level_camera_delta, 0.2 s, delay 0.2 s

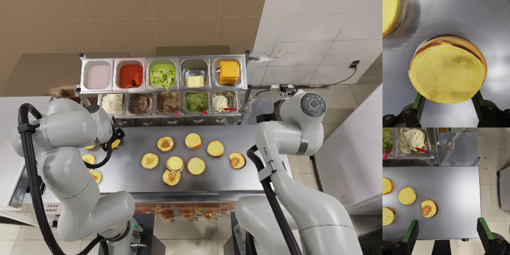R 315 794 537, 1 89 46, 100 -3 3, 85. L -450 1173 626, 4 100 -3, 67 -1 74, 70. Camera 1189, -2 84 54, 100 2 0

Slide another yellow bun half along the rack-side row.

L517445492500497501501
